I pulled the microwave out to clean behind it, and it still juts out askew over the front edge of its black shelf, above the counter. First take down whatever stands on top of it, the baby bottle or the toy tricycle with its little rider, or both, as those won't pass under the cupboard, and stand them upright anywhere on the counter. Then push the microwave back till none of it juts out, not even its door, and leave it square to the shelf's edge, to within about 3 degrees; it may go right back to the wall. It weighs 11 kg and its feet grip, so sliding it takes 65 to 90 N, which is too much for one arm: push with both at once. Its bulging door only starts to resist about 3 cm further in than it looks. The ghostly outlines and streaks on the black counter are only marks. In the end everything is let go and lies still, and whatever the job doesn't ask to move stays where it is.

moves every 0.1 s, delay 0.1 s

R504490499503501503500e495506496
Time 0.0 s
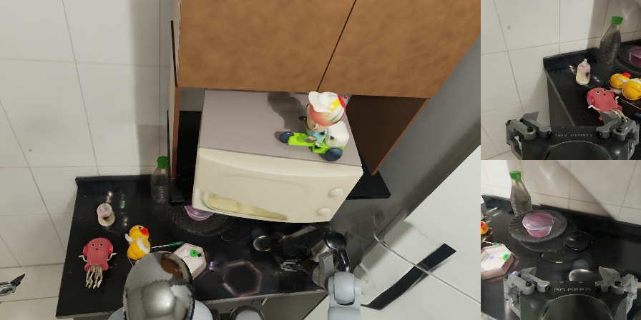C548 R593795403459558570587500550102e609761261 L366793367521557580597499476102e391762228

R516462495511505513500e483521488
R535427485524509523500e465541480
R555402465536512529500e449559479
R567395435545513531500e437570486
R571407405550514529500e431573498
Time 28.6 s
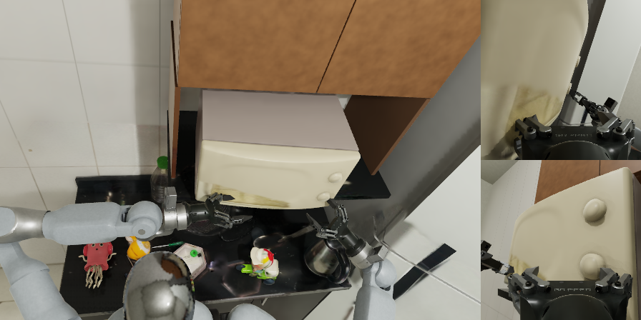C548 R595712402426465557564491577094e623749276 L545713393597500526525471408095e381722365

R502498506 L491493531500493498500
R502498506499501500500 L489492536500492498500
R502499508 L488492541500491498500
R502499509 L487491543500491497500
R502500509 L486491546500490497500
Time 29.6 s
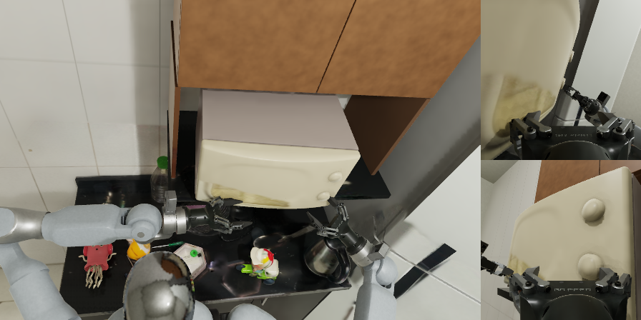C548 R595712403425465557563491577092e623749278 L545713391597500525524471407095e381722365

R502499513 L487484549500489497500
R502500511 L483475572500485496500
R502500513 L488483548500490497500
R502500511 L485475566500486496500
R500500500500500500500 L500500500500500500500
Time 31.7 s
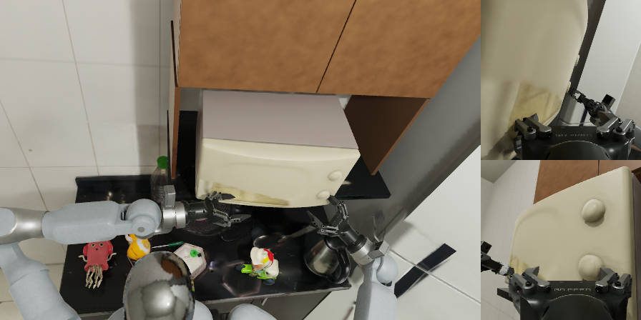C548 R595711404425466557563492578093e624750279 L544713394597500525524471407096e380723364

R501500509 L491491543500491498500
R501500509 L491492539500492498500
R501500509499502501500e502505504 L489486557500488497500
R500500500500500500500 L500500500500500500500
L500500500500500500500
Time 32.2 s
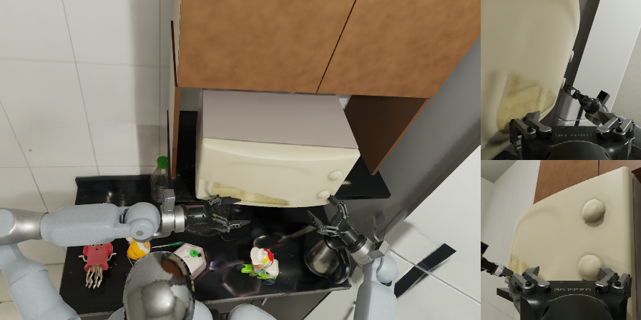C548 R595711404425466557563491577093e624750279 L544714391597500523522471407096e380723364

R500500500 L501502494
L501503492
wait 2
R501501501 L499500505500499500500
R501501502 L498498511500498499500
R501500503 L497496516500497499500
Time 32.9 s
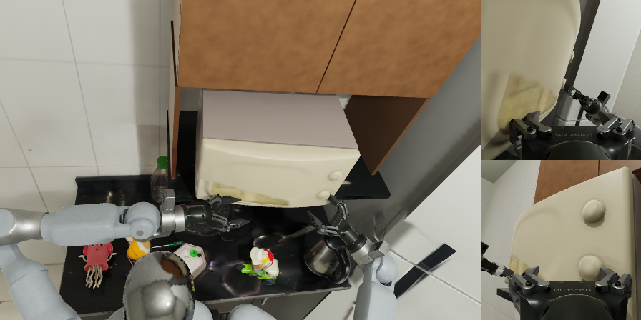C548 R595711404425466557562491578094e624751280 L544714392597500524523471407096e380723364

R501498504499501500500 L497496516500497499500
R501498505 L496496516500497499500
R502499506 L496497517500497499500
R502499506 L496496520500496499500
R502499508 L494495525500494499500
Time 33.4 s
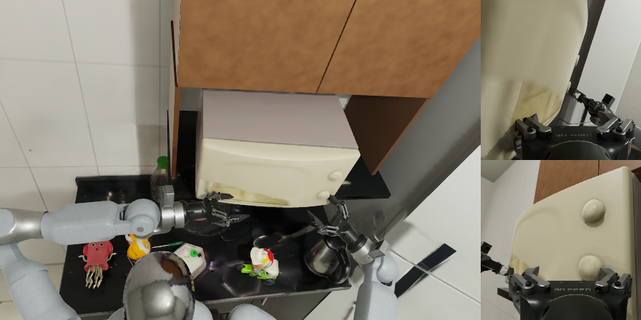C548 R595711404425466557562491578093e624751280 L543714394597499525524471407096e380724364

R502500509499502501500 L493495531500493499500
R502500509 L492494534500493498500
R502501510 L491493537500492498500
R502501511 L491493538499491498500
R503501511 L490493540499491498500
R502501511 L490492541500491498500
R502501511e502504504 L488490541500490498500
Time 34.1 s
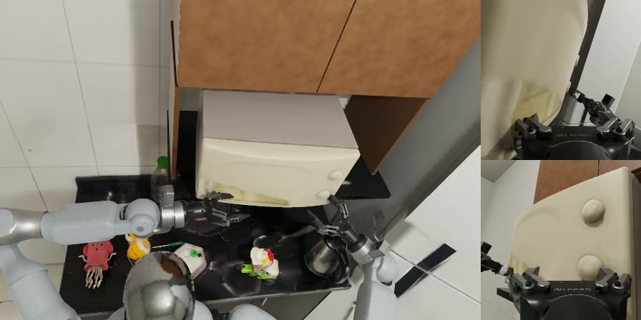C548 R595711404425466557562491578092e624751280 L543714395597499525524471407095e380724364

R503501513e503504506 L489491539500490498500
R503500514 L489490541500489498500
R503500515 L489489544500489497500
R503501517 L490489539500491498500
R503501517 L490488540500490497500
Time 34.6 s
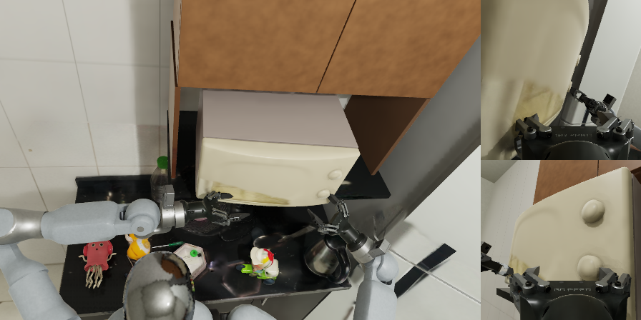C548 R595711405425466556562491578092e625752282 L543714395596500526525471408094e380723364

R503501518498501501500 L491489538500491497500
R503502517 L491489536501491498500
R503502517 L491489535501491498500
R503502516499501501500 L491490535501492498500
R503502516 L491490534500492497500
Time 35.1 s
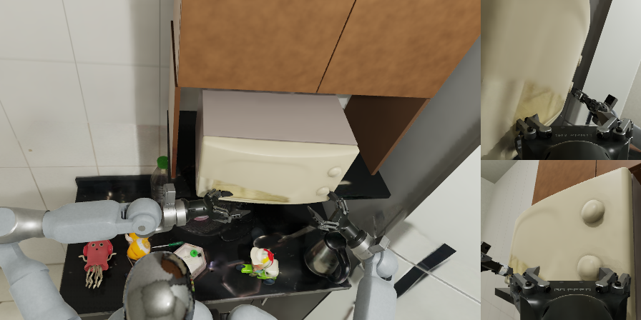C548 R596711408424466555561491579092e626751284 L543714398596500529527471408092e381723365

R503502517 L491489535500492497500
R503501517498501501500 L491489535500492498500
R503501517 L491489535501491498500
R503502517 L491489534501491498500
R503502516499501500500 L491490533501492498500
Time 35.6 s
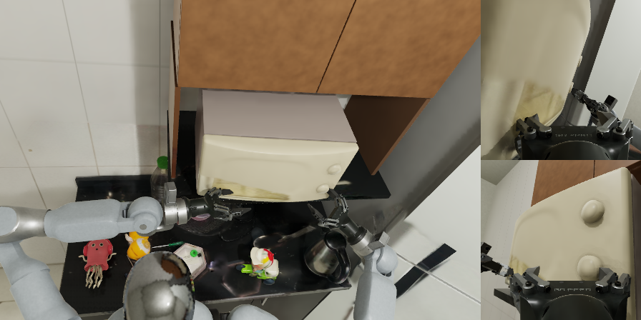C548 R596711410423466554560492579091e627751287 L544714400595500530529470409092e381723365

R503502517 L491490533501492498500
R503501517 L491489534501492498500
R503501517498501501500 L490488538501491497500
R503501518 L491489535500492497500
R502500517 L491489535500492498500
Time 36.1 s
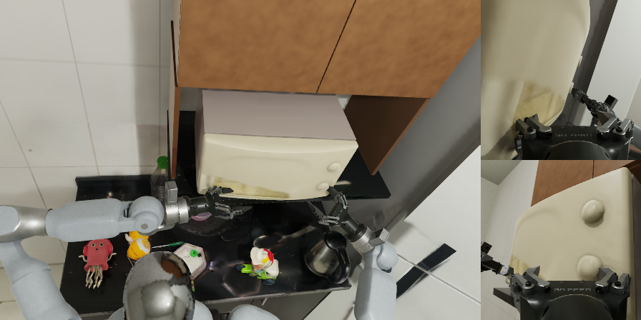C548 R596711413422466553559491580091e628750290 L544713402595499531530470409093e382723366

R502501516 L491489534500492498500
R502501517499501501500 L491489534501491498500
R502501517 L489487539501490497500
R502501518 L489486541501490497500
R502501518498501500500 L491488537501492498500
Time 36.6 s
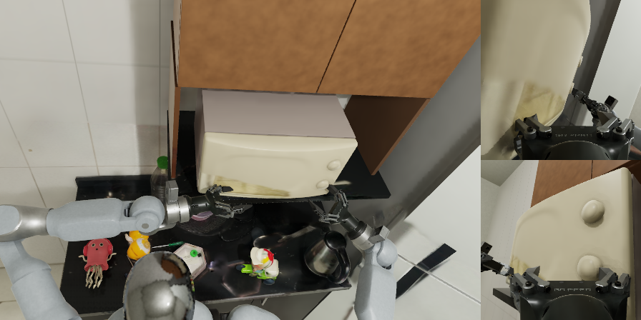C548 R597711414422465552558491581091e629750293 L545715399596501530528470409095e383722366

R501501519 L487479559501487496500
R501501521 L491485539500491497500
R501501520 L488477561501487496500
R501501521 L491484540501491497500
R500501519498501501500 L488476560501487496500
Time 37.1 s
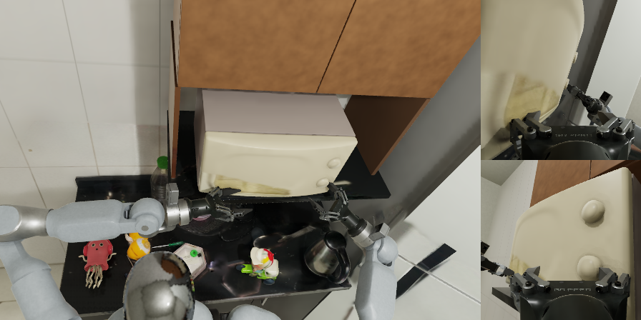C548 R597711416421466551557491582091e630750296 L544713404594500534532470410095e383722366

R500501520 L490481549501490497500
R499501518 L487471569502486496500e504497502
R499501519 L490481544501491497500
R499501518 L488473562502487496500
R498501519499501501500 L488478552502489496500e503498501
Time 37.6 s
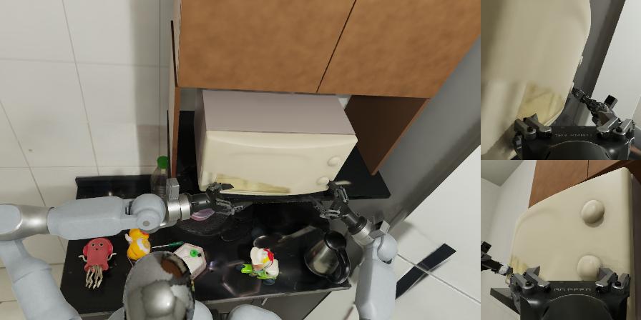C548 R598711418421466551557491582091e630749297 L545715399595502530530470409095e383722366

R498501517 L486468573502485495500e505496502
R498501518 L490480545501491497500
R497501517 L487472566501486496500e504496502
R500500500500500500500 L500500500500500500500
R500500500 L500500500500500500500
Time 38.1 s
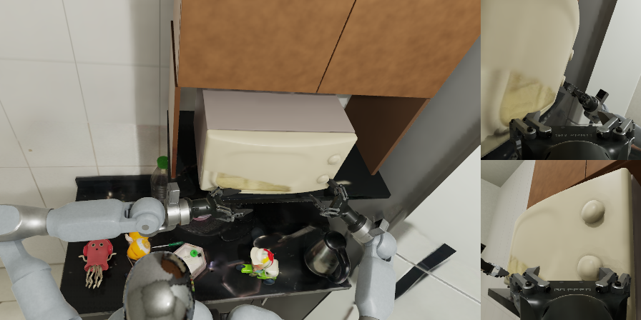C548 R598711420421465551557491582092e631749299 L545714402595502532531470410095e383722366

R500500501 L500502493
L501504490
hold
hold
R500501501 L498499506500499499500
R500501502 L497498512500498499500
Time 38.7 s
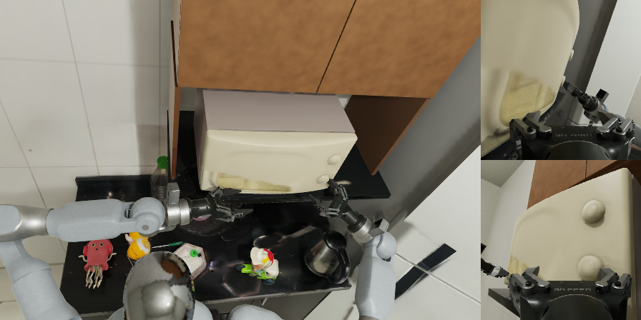C548 R598711420421465551557491582093e631749299 L545715400595502531530470409095e383722366

R500500503 L496497517500497499500
R499499503 L496496517501497499500
R499498503 L496497514
R499498504 L496496514500498499500
R499499505499501500500 L495496516500497499500
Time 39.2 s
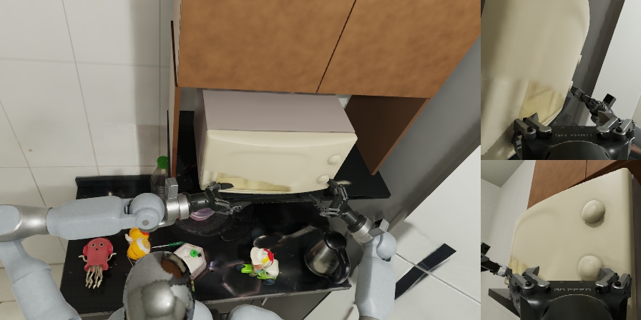C548 R598711420421465551557491582093e631749299 L543714406594501533532470410095e382723366

R499499505 L494495521500496498500
R499499506 L494495522500495498500
R499499506 L492494527501494498500
R498500507 L490494533501493498500
R498499508 L490493534500492498500
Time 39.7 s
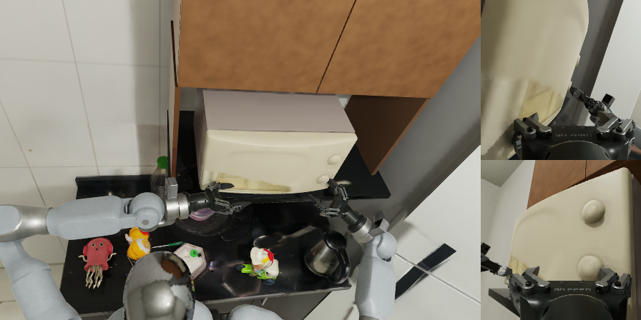C548 R598711420421465551557492582093e631749299 L543714405595500533531470410096e382723366

R498500508 L488493538500491498500
R498500509499501500500 L487492543500490497500
R498500510 L486492545500490497500
R498500510 L485492546500490498500
R498500510 L483491547500489497500
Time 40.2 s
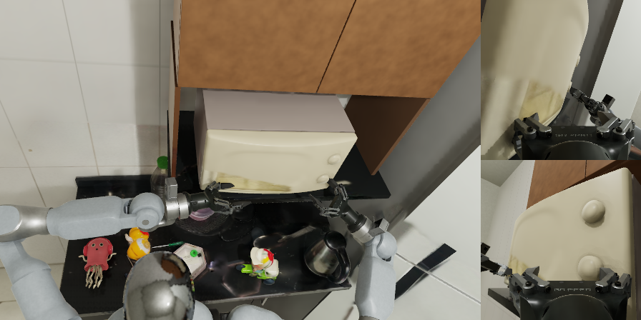C548 R598711420421466551557491582093e631749299 L543714406595499533531470410095e382723366

R498501510 L483489551501488497500
R498500511 L485490545500490498500
R498500512 L480482568501485497500
R498500513 L486487547501489498500
R498500512 L481479571501485496500
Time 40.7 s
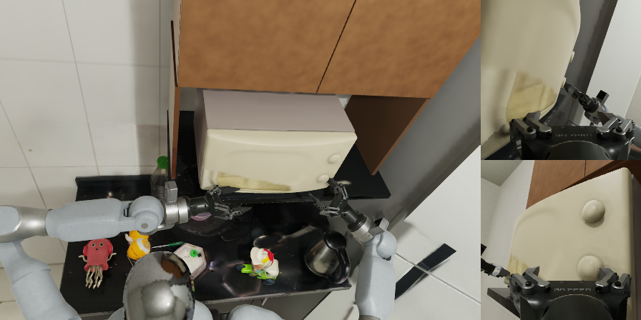C548 R598711421421466551557491582092e631749300 L543714407594500534533470410095e382723366

R498500513 L486485546501490497500
R497499513e502503510 L482478567501486496500
R497499513 L486484547500490497500
R497498511 L482474571501486496500
R496499512 L486481548501490497500
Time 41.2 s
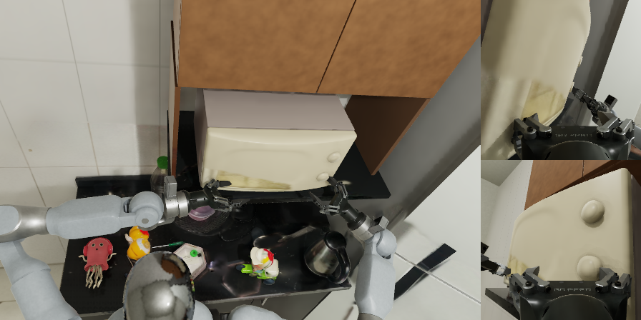C548 R598711423421466552557492582093e631750301 L543715405594501533531470410095e382723366

R496499509 L483474566501487496500
R496499510 L486481546501490497500
R496499508 L482471569502486496500
R495499509 L487479546502491497500
R495498508 L483469569502486495500
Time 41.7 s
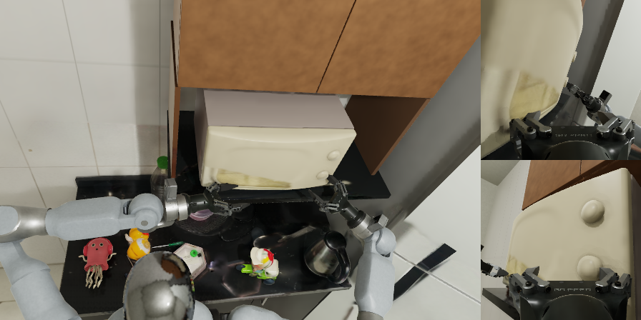C548 R598711424422466552558492581093e631750303 L542713410593501536534470411095e382723366

R495498509 L486477546502491497500
R495498507 L481469567502486495500
R495498507 L486477544501490496500
R494497507e501500507 L481466567502486494500
R494497507 L486475543502491496500
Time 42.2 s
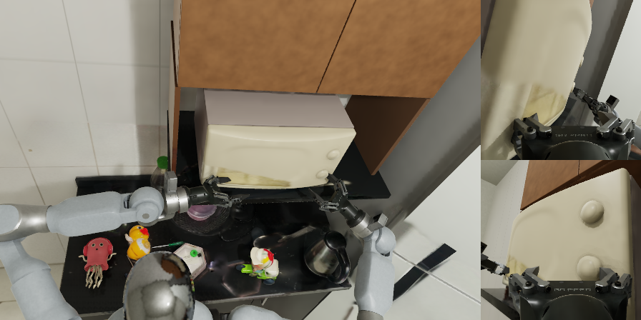C548 R598711425422466553558492581094e631749303 L543715407594502533532470410095e382722366

R494497506 L482464566503486494500
R494497507 L486474544502491496500
R495498505 L482462566503486494500
R494498507 L486473543503491496500
R494497506e501499507 L482459565504486494500e503495501
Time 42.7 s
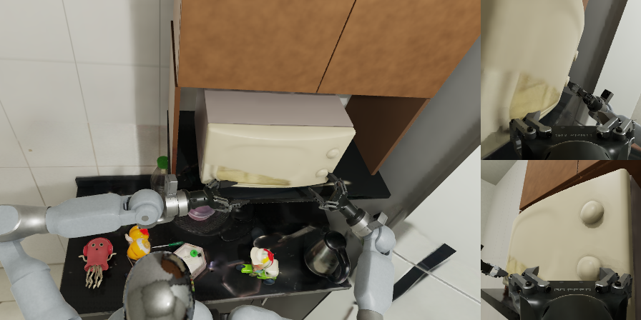C548 R598711426422466553558492581094e632750304 L541712413593502536535469411095e382722366

R500500500 L500500500500500500500
L500500500500500500500
L500502494
L501503492
hold
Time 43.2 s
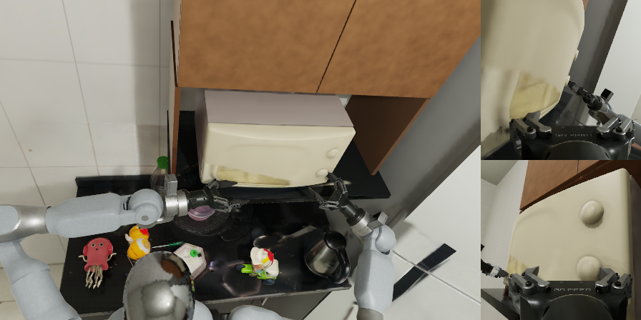C548 R598711426422466552558492581094e631750303 L542715408594504533532469411095e381722365

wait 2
R501502490 L497500493500501500500
R502504480 L494500485500503500500
R504506467 L491499475500505500500
R504507461 L489499471500505500500
R504507460 L488499470500505500500
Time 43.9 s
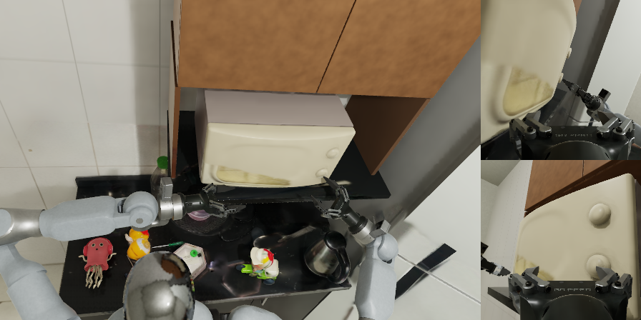C548 R600713418422466552558493581094e630751297 L539715401596504529528469409095e378723362

R503507462 L489499470500506500500
R502506468e489499472 L491499475501505500500
R502504475e491497477 L493500480501503500500
R500502486 L497500488
R500500494 L500499495
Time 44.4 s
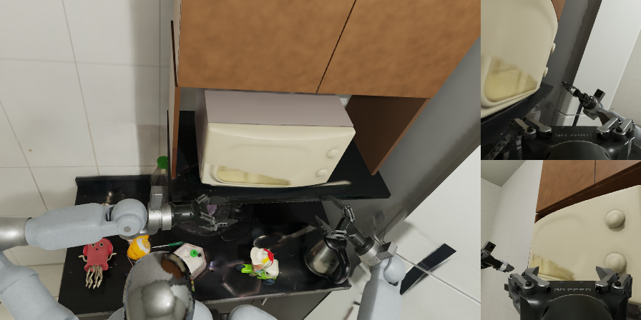C548 R602716402422466552558492581094e626753284 L535716389598504522522469407095e373724357

R499499498
R499499498
R499499498
R499499498
hold
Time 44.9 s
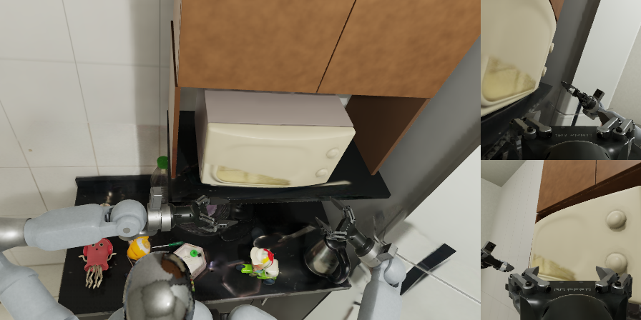C548 R602716402422466552558492581094e626753284 L535715389598504522522469407095e372724357

hold
hold
hold
hold
hold
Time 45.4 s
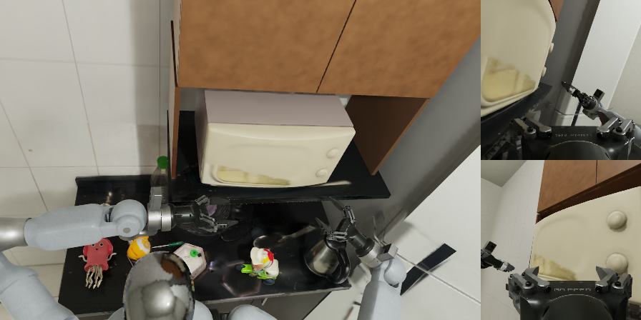C548 R602716402422466552557492581094e626753283 L535715389598504521521469407095e372724357

hold
hold
hold
hold
hold
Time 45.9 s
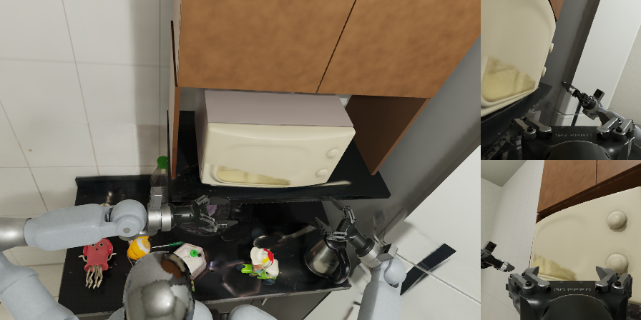C548 R602716402422466552557492581094e626753283 L535715389598504521521469407095e372724357

done
